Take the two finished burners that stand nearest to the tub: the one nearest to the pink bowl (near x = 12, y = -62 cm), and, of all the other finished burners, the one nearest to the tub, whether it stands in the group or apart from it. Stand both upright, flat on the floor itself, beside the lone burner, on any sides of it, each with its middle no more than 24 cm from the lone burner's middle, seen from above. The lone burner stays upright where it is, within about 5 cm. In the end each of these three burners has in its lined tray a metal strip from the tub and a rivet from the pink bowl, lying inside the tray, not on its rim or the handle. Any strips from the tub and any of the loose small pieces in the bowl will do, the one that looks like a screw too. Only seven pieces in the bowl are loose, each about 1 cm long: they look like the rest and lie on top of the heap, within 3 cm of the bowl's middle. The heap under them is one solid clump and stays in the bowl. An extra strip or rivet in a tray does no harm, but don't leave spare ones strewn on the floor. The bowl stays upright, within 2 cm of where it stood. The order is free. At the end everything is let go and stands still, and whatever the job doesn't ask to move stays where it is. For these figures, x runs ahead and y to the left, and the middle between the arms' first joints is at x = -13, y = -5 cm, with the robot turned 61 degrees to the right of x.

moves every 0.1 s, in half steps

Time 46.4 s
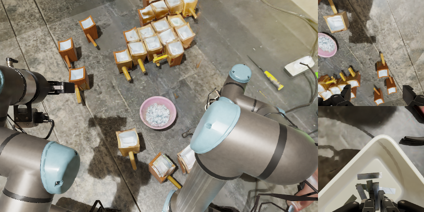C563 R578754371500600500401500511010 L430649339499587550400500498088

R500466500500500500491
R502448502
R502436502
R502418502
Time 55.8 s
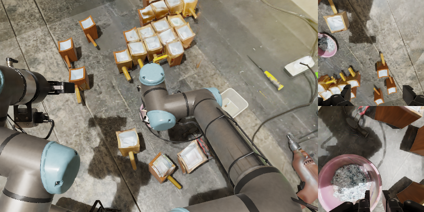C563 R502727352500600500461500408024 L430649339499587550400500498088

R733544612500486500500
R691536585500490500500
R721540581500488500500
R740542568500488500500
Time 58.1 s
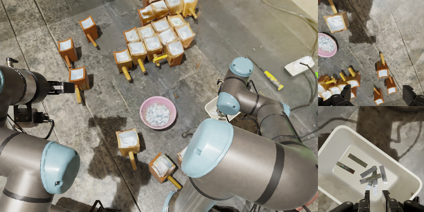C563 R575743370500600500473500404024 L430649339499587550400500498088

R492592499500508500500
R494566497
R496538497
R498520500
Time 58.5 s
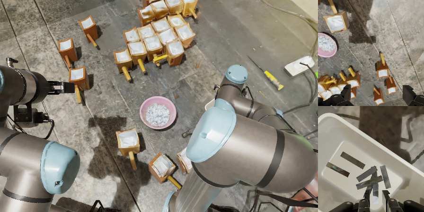C563 R574753369500600500470500405024 L430649339499587550400500498088

R500508500
R500504500
hold
hold
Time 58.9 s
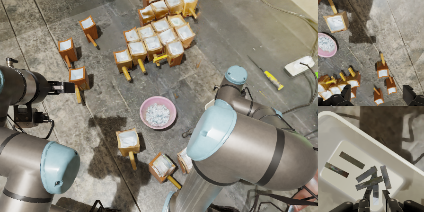C563 R574754369500600500470500405024 L430649339499587550400500498088

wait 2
R500500500
R500502500
hold
R500504500
R500506500
R500508500
R500508500
R500508500
R500508500
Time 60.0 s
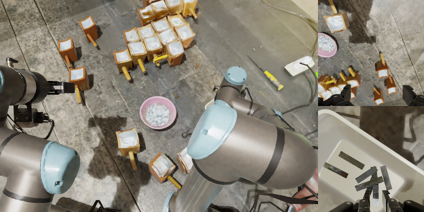C563 R574755369500600500470500405024 L430649339499587550400500498088

R500508500
R500506500
R500506500
R500506500
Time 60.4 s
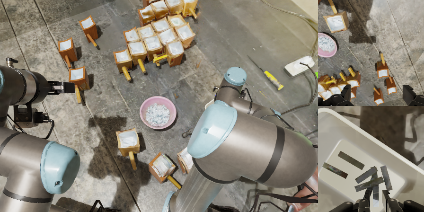C563 R574755369500600500470500405024 L430649339499587550400500498088

R500506500
R500506500
R500508500
R500500500
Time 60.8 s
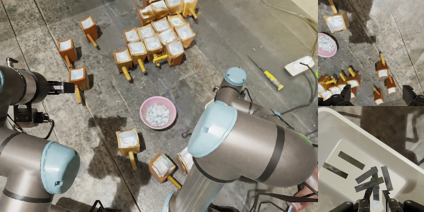C563 R574756370500600500470500405024 L430649339499587550400500498088

hold
R500498498
R500496498
R500494500
R500492500
R502490502
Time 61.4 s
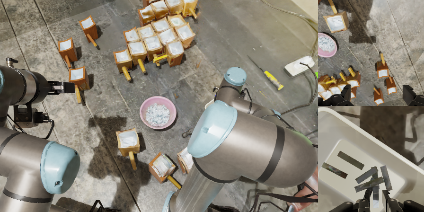C563 R574755369500600500470500405024 L430649339499587550400500498088

R502492502
R502494502
R502496502
R502496502
R500498502
R500502500
R500504500
R500506500
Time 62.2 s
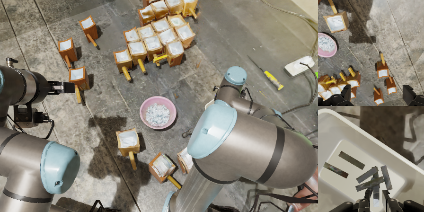C563 R574755370500600500470500405024 L430649339499587550400500498088

R500506498
R498506498
R498506498
R498504498
R498504498
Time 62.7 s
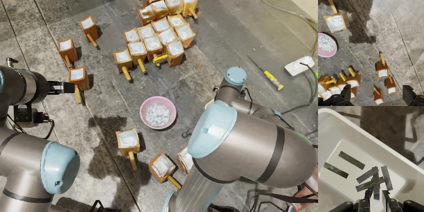C563 R574755370500600500470500405024 L430649339499587550400500498088

hold
hold
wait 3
R500498500500500500491
R500498500500500500491
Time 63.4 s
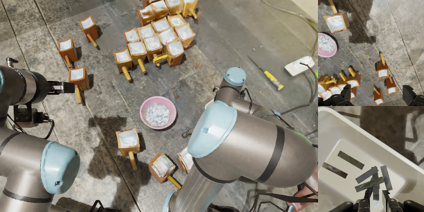C563 R574756369500600500470500405024 L430649339499587550400500498088

R500498500500500500486
R500498500500500500486
R500498500500500500485
R500498500500498500490
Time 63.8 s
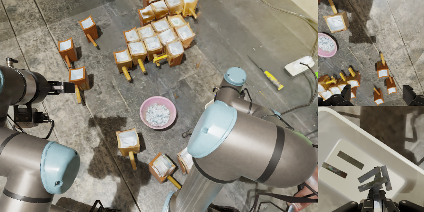C563 R574756369500600500470500405012 L430649339499587550400500498088

R502500500500500500488
R502500502500500500490
R502500502500500500491
R502500502500500500491
R502490500
R500482500
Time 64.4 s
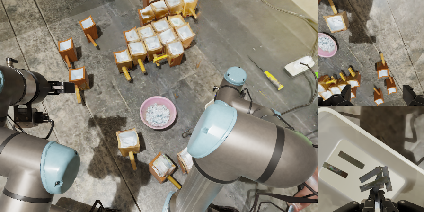C563 R574755369500600500470500405010 L430649339499587550400500498088

R500472500
R500462500
R500432500
R500404500
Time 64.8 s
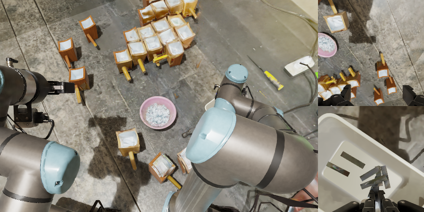C563 R574750369500600500470500405010 L430649339499587550400500498088

R500390500
R500384500
R500412498
R500440498
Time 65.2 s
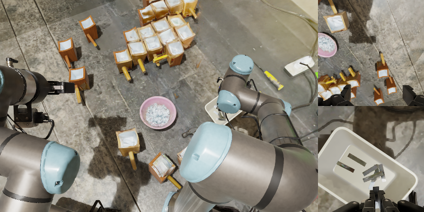C563 R574738370500600500470500405010 L430649339499587550400500498088

R500466498
R500482498
R500492500
hold
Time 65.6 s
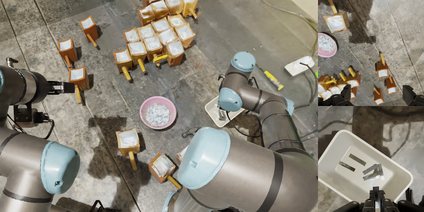C563 R574735369500600500470500405010 L430649339499587550400500498088

hold
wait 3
R495498495500502500491
R481488480500508500491
R460472456500516500491
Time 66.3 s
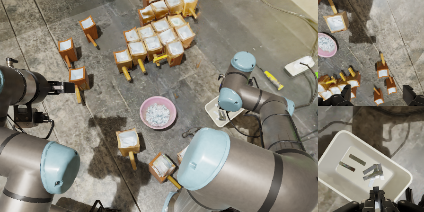C563 R574734369500600500469500405010 L430649339499587550400500498088

R435454425500528500491
R410440393500538500491
R391432365500548500491
R380432341500554500491
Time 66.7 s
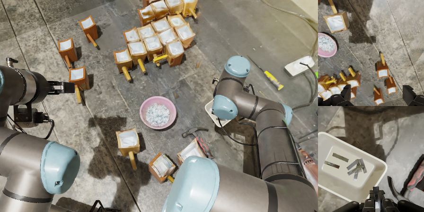C563 R564727358500600500455500411010 L430649339499587550400500498088

R374440319500560500491
R374452307500562502491
R379466302500564502491
R390482306500562502491
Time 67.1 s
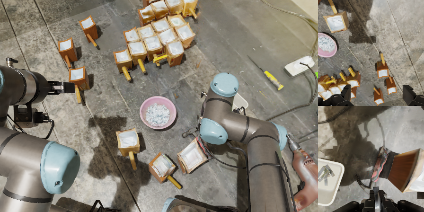C563 R549720336500600500434500425010 L430649339499587550400500498088

R403496317500558500491
R419506338500552500491
R436512364500544500491
R456514400500532500491
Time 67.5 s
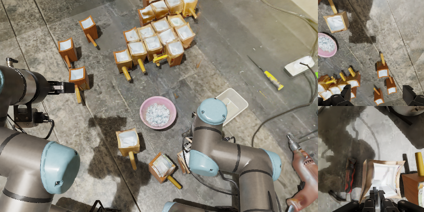C563 R539720316500600501419500441010 L430649339499587550400500498088

R472512434498520500491
R485508461498512500491
R492506478
R496504489
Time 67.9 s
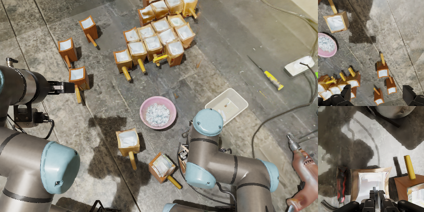C563 R537721310500600500415500447010 L430649339499587550400500498088

R497502493
R499502496
hold
hold
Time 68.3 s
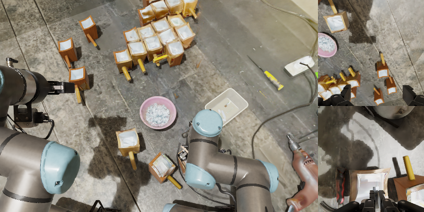C563 R536721310500600500415500448010 L430649339499587550400500498088

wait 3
R502508498500498500491
R505518495500494500491
R505528495
R507534495
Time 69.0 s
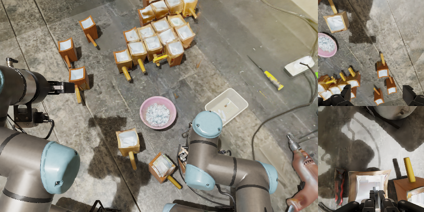C563 R537723309500600500416500446010 L430649339499587550400500498088

R505540497
R502542498
R502542500
R502542500
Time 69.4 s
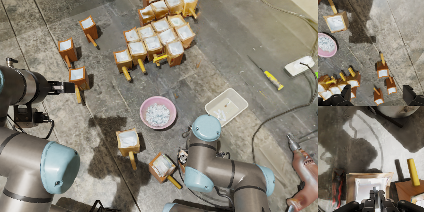C563 R537728308500600500416500445010 L430649339499587550400500498088

R502534500
R502524500
R502514500
R502506502502500500514
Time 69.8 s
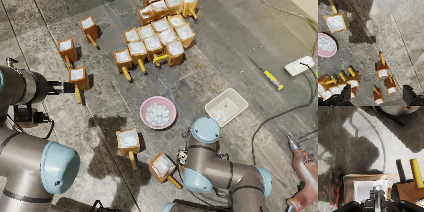C563 R537731308500600500416500445010 L430649339499587550400500498088

R500502502502502500509
R500500502502500500509
R500500502500500500509
R500476500500500500507
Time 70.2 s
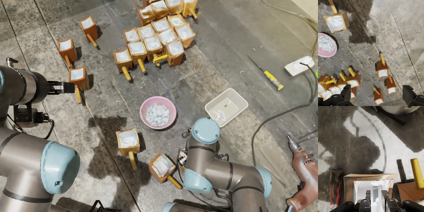C563 R537732309500600500416500445020 L430649339499587550400500498088

R500454500
R500436500
R500426500
R500440500
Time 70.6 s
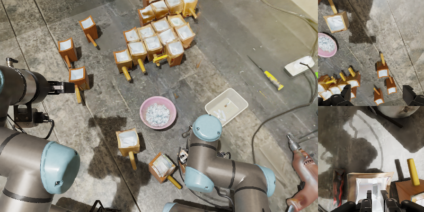C563 R537726309500600500416500445018 L430649339499587550400500498088

R500458500
R500474500500500500506
R500486500500500500506
R500492500500500500506
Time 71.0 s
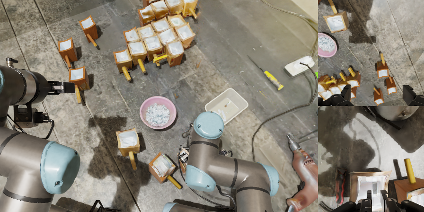C563 R537722309500600500416500445020 L430649339499587550400500498088

R500496500500500500506
hold
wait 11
R503498507500502500500
R514496531500508500500
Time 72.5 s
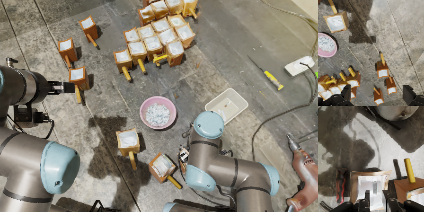C563 R537722309500600500416500445024 L430649339499587550400500498088

R532492567500516500500
R554492612500526500500
R579498653500536500500
R605510687500544500500
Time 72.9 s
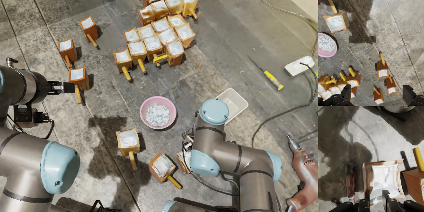C563 R543721320500600500411500453024 L430649339499587550400500498088

R629528710500550500500
R607528667500540500500
R620548671500542500500
R629566669500542500500
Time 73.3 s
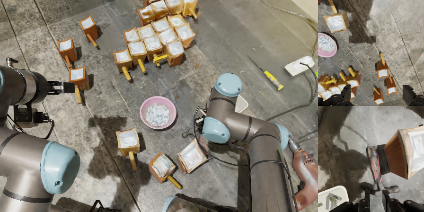C563 R556724342500600500404500471024 L430649339499587550400500498088

R640584671500544500500
R642594663502542500500
R630592639502538500500
R603576603502528500500
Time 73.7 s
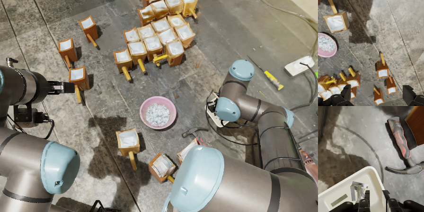C563 R572735361500600500401500487024 L430649339499587550400500498088

R569552568500518500500
R542532538500512500500
R523516521
R512506510
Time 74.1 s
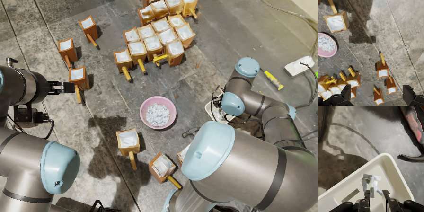C563 R578740367500600500400500493024 L430649339499587550400500498088

R507502505
R506500503
R504500503
hold
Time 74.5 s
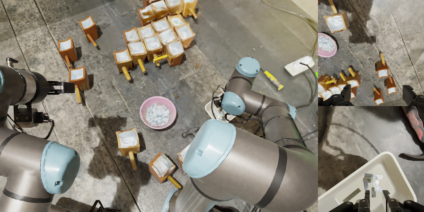C563 R579740368500600500400500494024 L430649339499587550400500498088

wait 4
R500528502
R502580502
R500606500
R500594498
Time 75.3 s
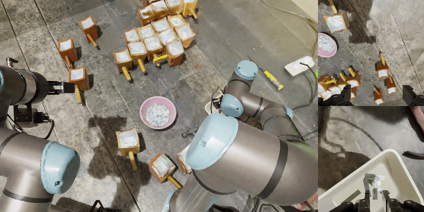C563 R580747369500600500400500494024 L430649339499587550400500498088

R498568498
R498540498
R498522498
R498512498
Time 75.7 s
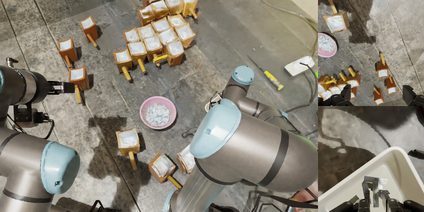C563 R580753369500600500400500494024 L430649339499587550400500498088

R498506498
hold
hold
hold
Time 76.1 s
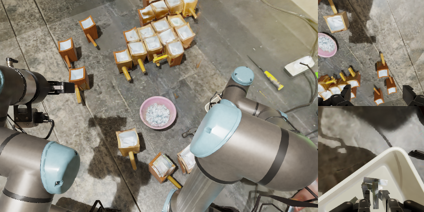C563 R579754368500600500400500494024 L430649339499587550400500498088

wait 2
R500500500
R500502500
hold
R500504500
R500506500
R500508500
R500508500
R500508500
R502508500
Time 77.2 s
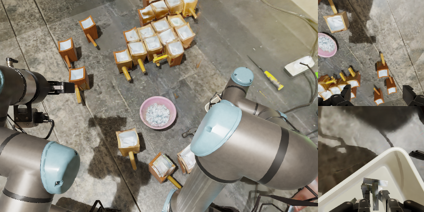C563 R579755368500600500400500494024 L430649339499587550400500498088

R502508502
R502506502
R500506502
R500508500
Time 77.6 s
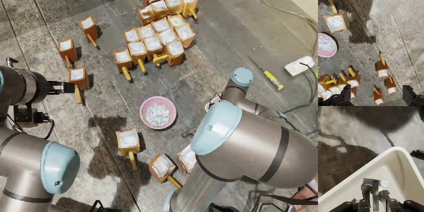C563 R579755368500600500400500494024 L430649339499587550400500498088

R500506500
R500508500
R500500500
hold
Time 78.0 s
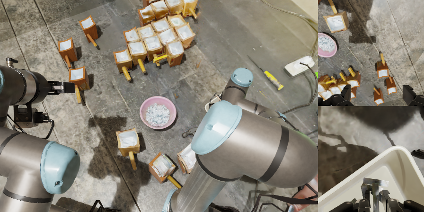C563 R579756368500600500400500494024 L430649339499587550400500498088

hold
R500496500
R500494500
R500492500
R502492502
R502492502
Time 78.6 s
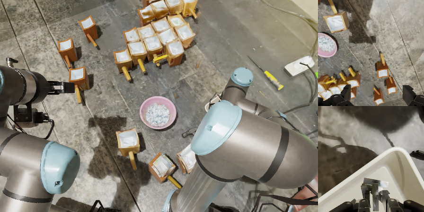C563 R579755368499600500400499494024 L430649339499587550400500498088

R502494502
R502494502
R502496502
R502498502
R502502502
R500506500
R500506500
R500506500
